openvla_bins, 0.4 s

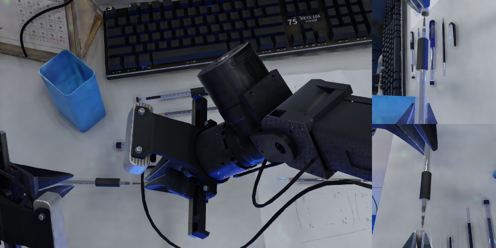R -38 70 677, -71 35 61, 3 -85 52, 7. L -152 73 690, 71 -25 66, 2 94 33, 10. Camera 715, -6 -52 -85

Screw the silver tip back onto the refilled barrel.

125 128 128 128 128 128 0 128 128 128 128 128 128 0
